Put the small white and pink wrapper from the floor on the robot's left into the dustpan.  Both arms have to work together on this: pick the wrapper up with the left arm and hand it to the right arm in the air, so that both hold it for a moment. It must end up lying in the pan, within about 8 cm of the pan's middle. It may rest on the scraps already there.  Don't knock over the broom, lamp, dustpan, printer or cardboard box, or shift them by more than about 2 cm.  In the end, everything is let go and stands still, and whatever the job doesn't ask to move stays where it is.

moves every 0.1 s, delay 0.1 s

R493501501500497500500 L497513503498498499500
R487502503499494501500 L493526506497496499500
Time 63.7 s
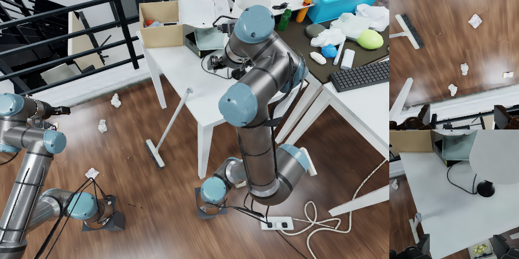C559 R528637398497588548600499508087 L342710402493587549401501485087

R477503504499489502500 L488547509495493498500
R469504505499485502500 L483563512493491497500
R461505506499480503500 L479579514491488496500
R455505506499476504500 L475591514490486495500
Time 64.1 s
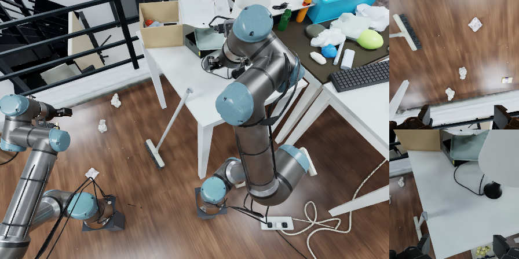C559 R524638399492588547599500516087 L340719404492589546402502480087

R449505504500472505500 L473599513490485495500
R446505503501470506500 L472604512489485494500
R443505502502468506500 L472606510489485494500
R443506501502467506500 L472607509489485494500
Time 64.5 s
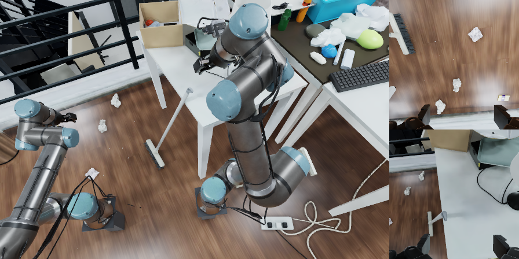C559 R510639400477587543592504540087 L333745408491593536406503467087

R442506499503467507500 L472608506489485494500
R442507499503466507500 L472608504490484495500
R442508499504466507500 L472609502490484495500
R442509499504466507500 L472609500490484495500
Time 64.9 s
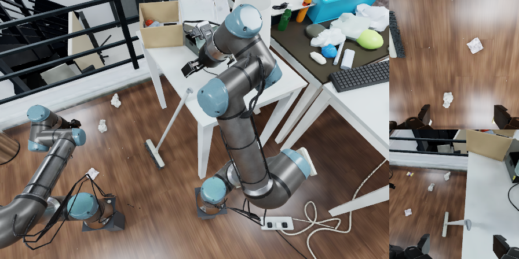C559 R497641400461585536577508564087 L326770410491596526411504455087

R442511499504466508500 L473609498490484495500
R442512499504467508500 L474609496490484494500
R443512499505467509500 L474609494491484494500
R443513499505467509500 L475609493491484494500
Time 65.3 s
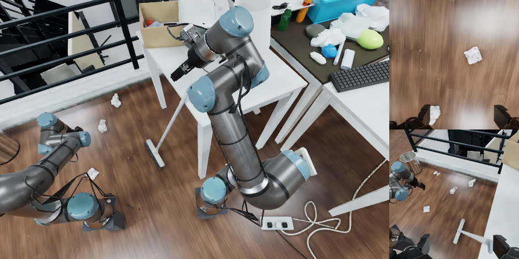C559 R484643400449581527558509581087 L320793410492598518417503445087

R444514498505467509500 L476609491492484495500
R444514498505467509500 L477609490492484495500
R445515498505467510500 L477609488492485496500
R445516498505467510500 L478609487493485496500
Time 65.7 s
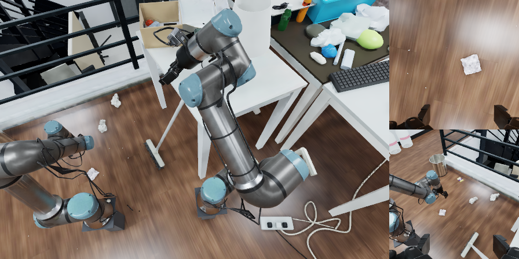C559 R471646399437576515533509594087 L314819409495599510425503434087

R448517498505468511500 L479609486494485496500
R450517498505469511500 L480609486494485496500
R455516498505472511500 L481606485495485496500
R459514497505474510500 L483602484496486497500
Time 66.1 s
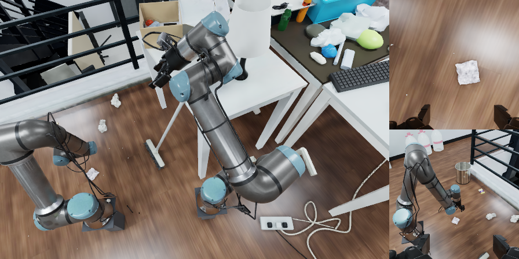C559 R458650399429570499506507600087 L309845406497600504434501425087

R465512497504478510500 L485592485497487497500
R470510497504481509500 L487583485498488498500
R475508497503484508500 L490568487499490498500
R479506497502486507500 L492557489499492499500
